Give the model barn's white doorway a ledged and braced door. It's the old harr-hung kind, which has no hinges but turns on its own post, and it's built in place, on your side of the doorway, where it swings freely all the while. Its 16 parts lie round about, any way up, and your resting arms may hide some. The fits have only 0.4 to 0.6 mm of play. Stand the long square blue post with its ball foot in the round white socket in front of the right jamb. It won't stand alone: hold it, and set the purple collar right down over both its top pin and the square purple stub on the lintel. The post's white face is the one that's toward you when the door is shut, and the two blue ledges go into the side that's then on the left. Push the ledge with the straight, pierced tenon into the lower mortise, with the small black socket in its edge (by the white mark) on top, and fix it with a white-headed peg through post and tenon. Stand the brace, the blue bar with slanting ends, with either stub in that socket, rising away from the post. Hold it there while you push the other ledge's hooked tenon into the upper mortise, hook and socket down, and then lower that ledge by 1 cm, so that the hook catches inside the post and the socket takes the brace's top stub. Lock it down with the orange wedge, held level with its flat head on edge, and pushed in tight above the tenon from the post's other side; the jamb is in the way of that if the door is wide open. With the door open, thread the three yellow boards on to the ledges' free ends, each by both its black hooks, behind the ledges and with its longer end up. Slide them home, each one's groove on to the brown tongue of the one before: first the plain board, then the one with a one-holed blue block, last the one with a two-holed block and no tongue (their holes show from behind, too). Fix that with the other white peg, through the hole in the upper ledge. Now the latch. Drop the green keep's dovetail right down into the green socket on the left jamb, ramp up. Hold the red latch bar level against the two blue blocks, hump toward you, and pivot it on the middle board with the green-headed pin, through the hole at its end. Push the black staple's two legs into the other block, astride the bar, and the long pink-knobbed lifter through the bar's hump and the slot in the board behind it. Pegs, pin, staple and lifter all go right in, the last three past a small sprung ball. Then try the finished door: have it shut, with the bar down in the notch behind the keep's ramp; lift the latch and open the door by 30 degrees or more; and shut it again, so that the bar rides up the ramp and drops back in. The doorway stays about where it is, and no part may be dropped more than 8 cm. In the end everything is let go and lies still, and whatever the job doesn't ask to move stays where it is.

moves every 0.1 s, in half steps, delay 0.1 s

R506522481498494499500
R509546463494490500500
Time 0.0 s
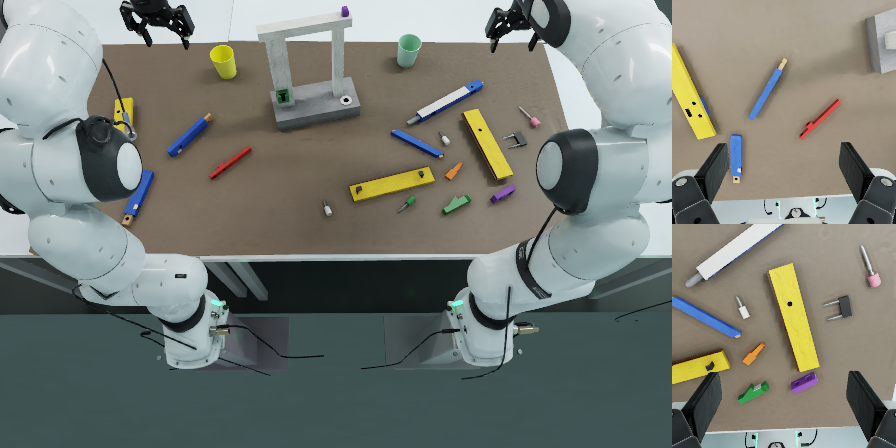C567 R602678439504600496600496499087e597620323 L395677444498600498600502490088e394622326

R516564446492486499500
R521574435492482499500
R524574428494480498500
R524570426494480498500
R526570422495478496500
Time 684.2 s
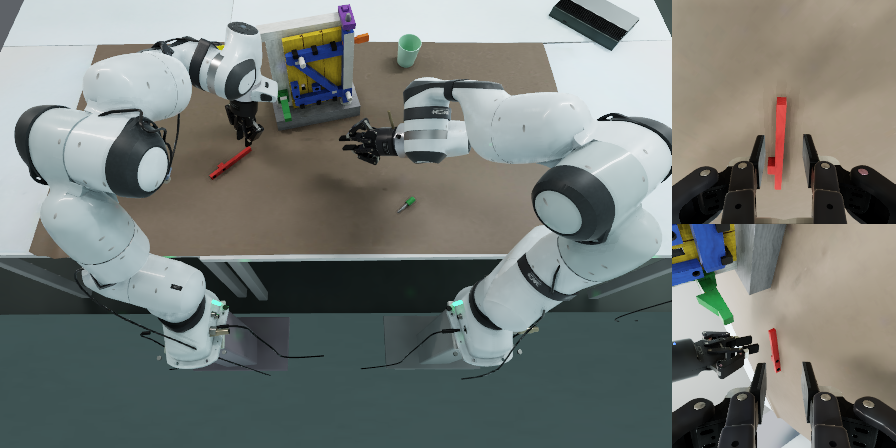C567 R503731411419551528535581453028e592620318 L428744423481596480571500430034e403625335

R565490449468498484500 L492488503497508503500
R571494443462496482500 L493488501497508503500
R561494452468498484500 L491490501497508503500
R565492449466500484500 L495494502499506502500
R570494440464498483500 L496498500
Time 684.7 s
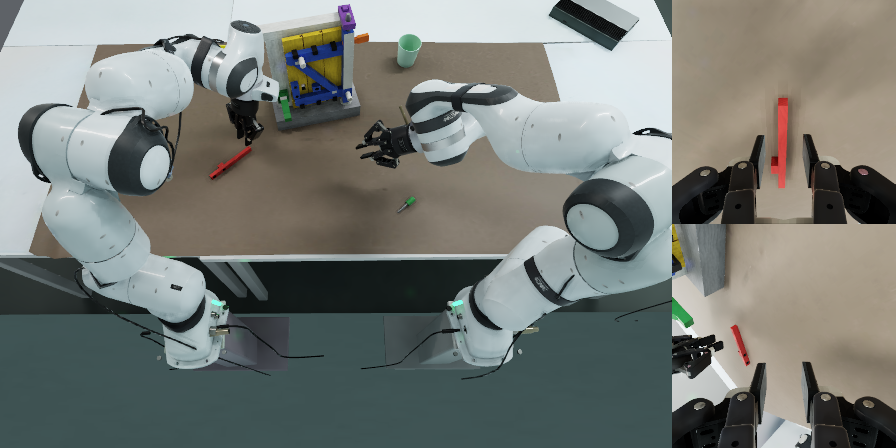C567 R514731404426565516545566440028e601619311 L427743424480596480569500428034e403626336

R559496447467498486500
R565494443466498484500
R571496439461496479500
R560496445466498484500
R564496444465498481500
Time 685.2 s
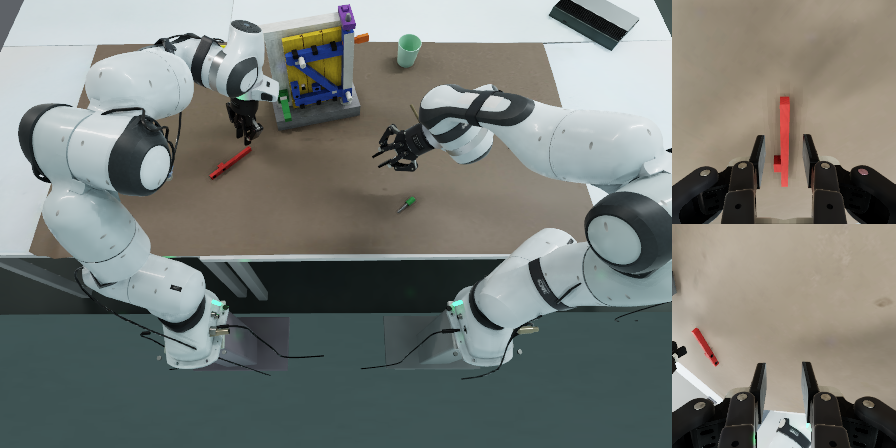C567 R526731396434575500553547429028e607619304 L427743424479596480569500427034e404626336

R571500439462498478500
R561502447465498479500
R564498451466498477500
R562496454468498478500
R561494458469498476500
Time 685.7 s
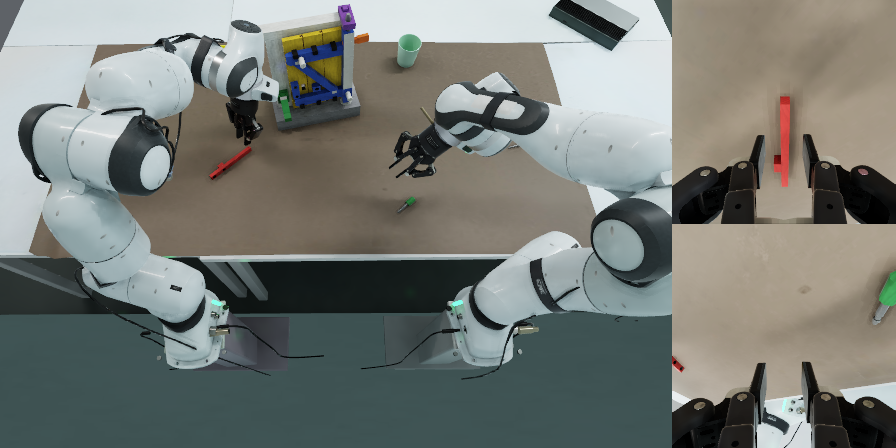C567 R537731387442580483559527424028e608619300 L427743424479596480569500427034e404626336

R545494471475500481500
R539494475479502483500
R536496476479500483500
R538496477479500483500
R536496480481500483500
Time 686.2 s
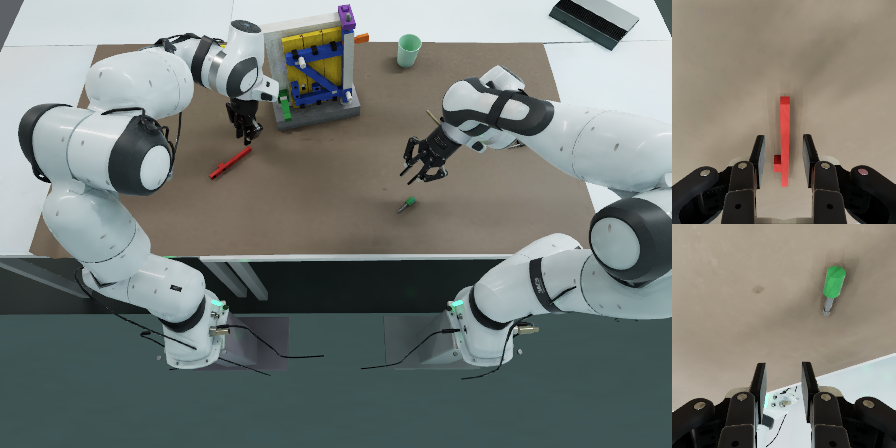C567 R544731382448581473562514423028e608619300 L427743424479596480569500427034e404626336

R534496486483500484500
R531498487485500485500
R531500489485500485500
R531500489485500485500
R530500491485500485500
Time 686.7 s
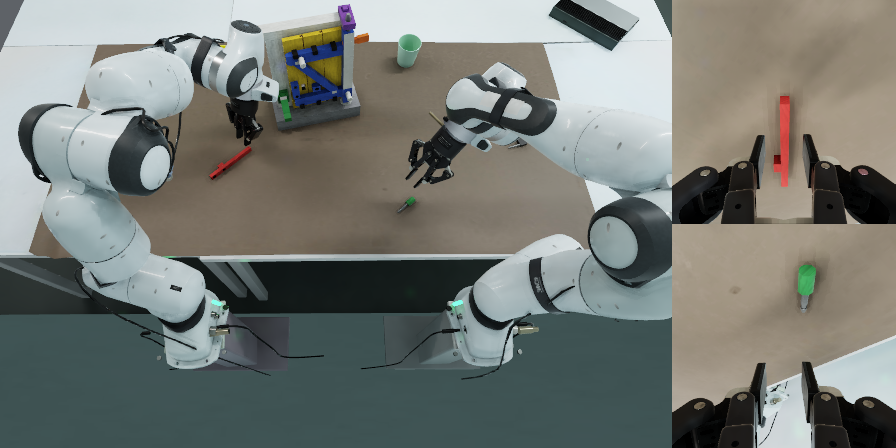C567 R547731379451581468563508423028e608619299 L427743424479596480569500427034e404626336

R526502496488502486500
R520502498490502487500
R518502499491502490500
R518502499491500490500
R518502499491500490500
